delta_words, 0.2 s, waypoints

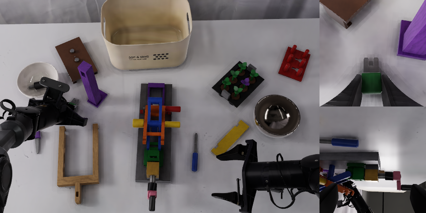R 144 866 256, -76 62 16, -18 4 -98, 84. L -251 953 480, 24 79 57, 93 -1 -38, 21. Camera 968, 0 89 45, 100 0 0

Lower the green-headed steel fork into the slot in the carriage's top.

R down 1 tipaway 0 open 1 L left 4 up 31 near 19 tipaway 0 close 21
